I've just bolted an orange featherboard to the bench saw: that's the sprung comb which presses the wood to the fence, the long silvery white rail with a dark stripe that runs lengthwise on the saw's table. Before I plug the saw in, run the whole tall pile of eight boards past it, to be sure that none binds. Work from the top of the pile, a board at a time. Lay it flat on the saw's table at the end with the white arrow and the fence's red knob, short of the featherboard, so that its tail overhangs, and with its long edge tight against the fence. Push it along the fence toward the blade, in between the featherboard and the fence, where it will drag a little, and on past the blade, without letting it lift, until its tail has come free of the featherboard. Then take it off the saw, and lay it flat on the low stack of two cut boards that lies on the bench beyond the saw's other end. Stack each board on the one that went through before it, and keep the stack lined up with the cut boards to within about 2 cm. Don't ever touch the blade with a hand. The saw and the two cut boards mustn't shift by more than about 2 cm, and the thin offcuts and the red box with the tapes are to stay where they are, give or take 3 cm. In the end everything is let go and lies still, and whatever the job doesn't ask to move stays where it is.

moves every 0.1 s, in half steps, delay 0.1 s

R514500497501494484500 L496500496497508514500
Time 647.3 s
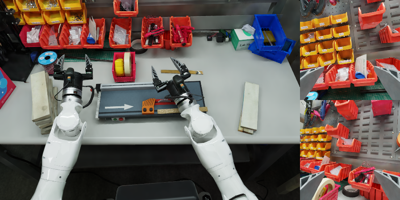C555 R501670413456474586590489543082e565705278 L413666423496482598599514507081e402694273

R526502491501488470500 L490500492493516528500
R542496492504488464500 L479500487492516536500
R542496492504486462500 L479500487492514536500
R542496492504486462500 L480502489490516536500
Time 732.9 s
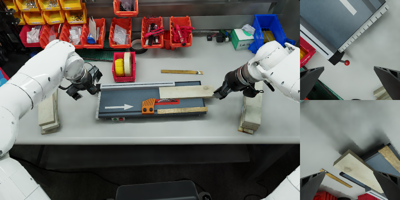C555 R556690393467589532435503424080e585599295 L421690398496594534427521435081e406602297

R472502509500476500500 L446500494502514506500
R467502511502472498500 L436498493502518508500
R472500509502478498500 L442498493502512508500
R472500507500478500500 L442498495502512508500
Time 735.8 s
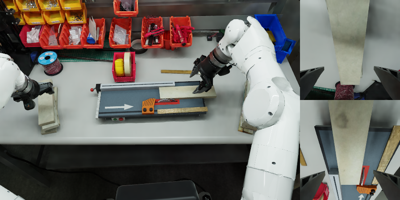C555 R531690399455589504502505400080e563617319 L375691392490592539403500474081e391609286

hold
R494518502 L500516506
R488534501 L497534512500498502500
R482552495 L497554512
R480560495 L499560512
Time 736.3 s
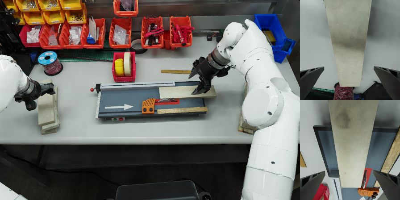C555 R529695400454589505502506400080e563618319 L374696394489591539404500473081e391610288

R488552493 L500550506
R496538494 L500536502
R502522498 L500520500e510496508
R502516498 L500514500e510492506
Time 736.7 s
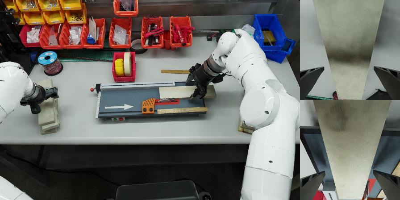C555 R527703399454589504502506400080e562620320 L375704395489591539404500473081e392613290

R502508498500500498460 L496506498500500500460
R502504498500500498460 L500502500500498500460
R502502498498500500460 L498502498500498500460
R502502500500500500460 L500502498500500500460
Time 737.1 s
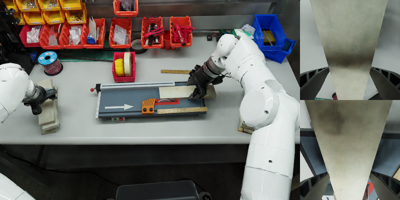C555 R527704399455589504502505400061e562621320 L374705395489591539404500473061e393612291

R500500500500500500460 L500502498500500500460
R500500500500500500460 L500502498500500500460
hold
hold
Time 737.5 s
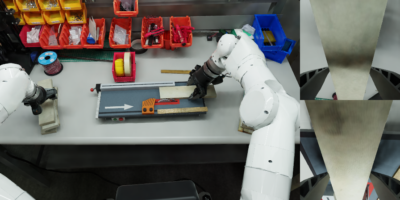C555 R527704399454589504502505400061e562620320 L374705395489591539404500473061e393611291

R500482500 L500482498
R500464500 L500462498
R500436504 L500438504
R498420504 L498426506
R498434506 L500448508
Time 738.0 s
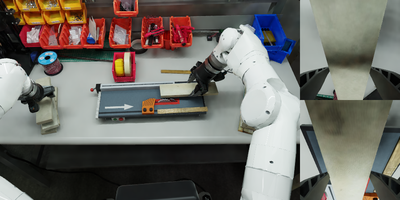C555 R528694398455589503502504400061e562618319 L374696394489592538404500473061e393609289

R496458506 L500478508e516480505
R496476502 L500496504e518484509
R496478502 L496494502
R496480502 L498494504
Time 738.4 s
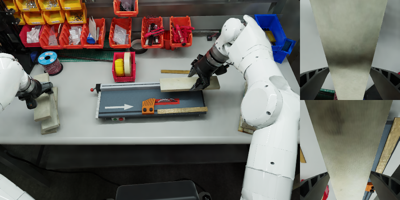C555 R528688399455589504502505400061e561616319 L374694394489592539404500473061e395606289

R496480502 L502492506
R496480500 L500496502
R496482502
R496488502 Le514488507
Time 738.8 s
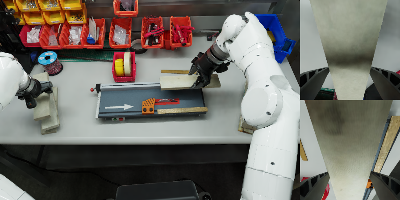C555 R528685399455589504502505400061e561615318 L374693395489591539404500473061e396606290

R496494502 Le514488507
R496496500 L496500500
R496496500
R496496500
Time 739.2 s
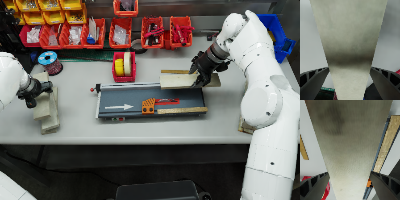C555 R528685399455589504502505400061e561615318 L374693395488591539404499473061e397605290

R496496500
hold
hold
hold
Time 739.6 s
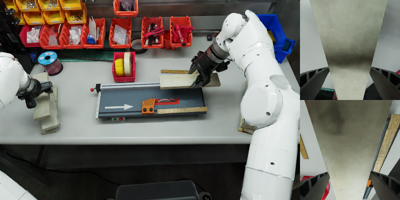C555 R527685399455589504502505400061e562614317 L374693395488591539404499473061e398604290

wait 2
R520500497500514500490 L524500497500486500490
R538500494500530500490 L548500496500474500490
R555500489498536500490 L570498493498470500490
R555500485498536502490 L570498491498468500490
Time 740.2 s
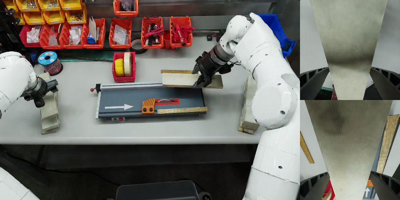C555 R533684398456589512485505401061e567608313 L382693395483591537410501456061e402601292

R553500486498538502490 L572498491500468502490
R553500486498538502490 L572498493500466502490
R551500488500536500490 L576498494498466502490
R553502488500536500490 L574500493498468502490
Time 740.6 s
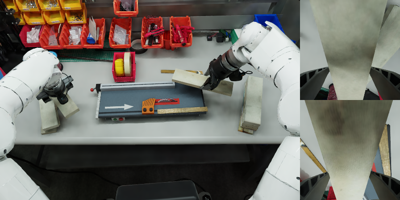C555 R544684397461589524455505411061e576600303 L398692393472591530427501431061e413596296

R551500486498538502490 L576504494498468500490
R553500486498538502490 L574504493500466500490
R553500488500536502490 L574502495500466502490
R551502488500536502490 L574500495498466502490
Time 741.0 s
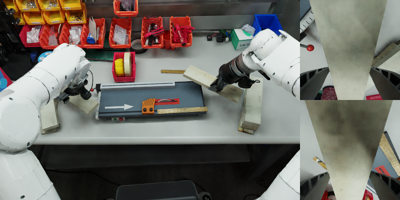C555 R553684395467589533435504424061e581597296 L411693392466591523445500416061e422596302

R551502488498536502490 L574500497500466500490e544522534
R551502488498536502490 L574502497500466500490e545526532
R551502488500538500490e534502464 L578504496500466498490
R551502486500538500490e532504463 L578502498500466500490
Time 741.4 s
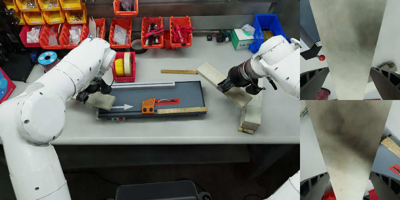C555 R564684393477589540417503445061e586596289 L426693390461591513470500405061e433601308

R543500488500536502490 L574506495500466500490
R549502488500536502490 L574512497500466500490
R551504488498536502490 L564528497500470500490
R551504488498536502490 L556542499500474500490
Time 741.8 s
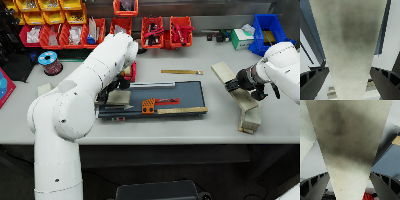C555 R574684392487589545405501470061e590595283 L440695389459591503494501400061e445608314

R551504488500536500490 L530548497498486500490
R551506486500536500490e489482487 L508548500
R551508488498536500490e482480495 L496530500
R557512489498536498490 L498516496e512500499
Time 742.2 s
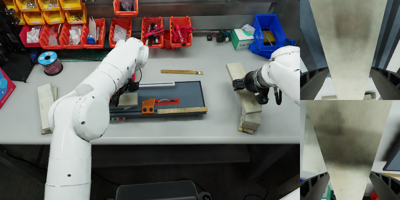C555 R583685390498589546400500496061e590593281 L445703389459591500500500400061e450614316

R555520489498536498490 L498506498500500500521e514496497
R553526486498538498490 L494500500500500502521
R551540488498536498490 L498494502514500501517
R547556486498532500490 L502486506528500501500
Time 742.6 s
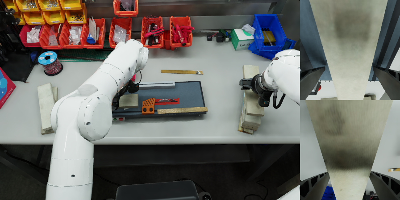C555 R594688389510588545403500523061e588592282 L444704390459591504501505400080e450611315

R529558487496518500490 L504480502532502499500
R512554491496506500490 L506482504532502499500
R504536494 L503488516524500499500
R502522496 L503492532518502499500
